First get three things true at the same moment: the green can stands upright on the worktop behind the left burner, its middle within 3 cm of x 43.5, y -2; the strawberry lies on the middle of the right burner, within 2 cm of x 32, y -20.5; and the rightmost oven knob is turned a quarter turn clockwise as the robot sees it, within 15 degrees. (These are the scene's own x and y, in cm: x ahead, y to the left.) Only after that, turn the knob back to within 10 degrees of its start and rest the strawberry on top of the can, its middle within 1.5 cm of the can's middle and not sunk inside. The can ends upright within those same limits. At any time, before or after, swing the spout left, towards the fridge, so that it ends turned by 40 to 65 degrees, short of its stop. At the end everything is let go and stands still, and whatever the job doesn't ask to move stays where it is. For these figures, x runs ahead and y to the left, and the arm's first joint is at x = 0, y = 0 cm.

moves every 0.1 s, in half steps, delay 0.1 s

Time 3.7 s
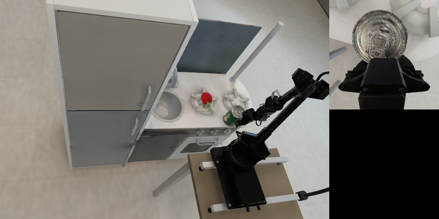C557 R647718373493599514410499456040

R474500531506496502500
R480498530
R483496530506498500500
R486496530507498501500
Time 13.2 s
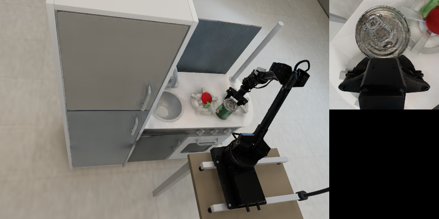C557 R641718399489599488579501439041

hold
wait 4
R491498477
R480494455
R477492444501508498500
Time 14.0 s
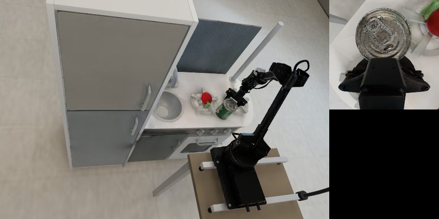C557 R639719395489598486579500439041

R478490445501514498500
R488490456501524498500
R496492465500536500500
R498492472502542501500
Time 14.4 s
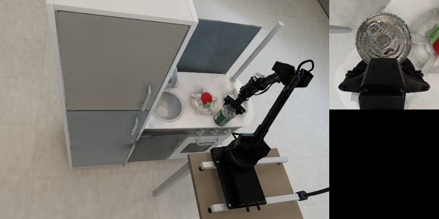C557 R636719386489599488572499431041

R498494472503544500500
R498494472501544498500
R493494471500542500500
R486494470500542500500
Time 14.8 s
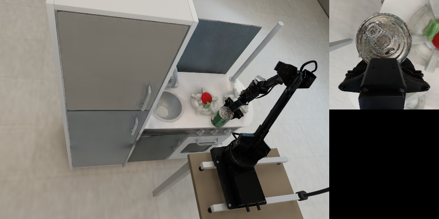C557 R634718382487599492551500414041

R482494469501544498500
R472494468503542497500
R462494468502540494500
R453492469501538493500
